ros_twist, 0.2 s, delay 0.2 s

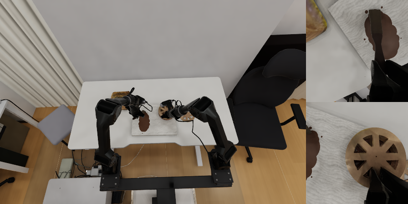R 348 -58 74, 41 13 -90, 32 -95 1, 14. L 316 175 127, -1 1 -100, -55 -84 0, 19. Camera -189 45 1166, 51 1 -86, -3 -100 -3

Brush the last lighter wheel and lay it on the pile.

right_twist: {linear: {x: -0.006, y: -0.013, z: 0.044}, angular: {x: 0.02, y: -0.07, z: -0.01}}
right_gripper: {position: 0.029}
left_twist: {linear: {x: 0.000, y: 0.000, z: 0.000}, angular: {x: 0.00, y: 0.00, z: 0.00}}
left_gripper: {position: 0.000}
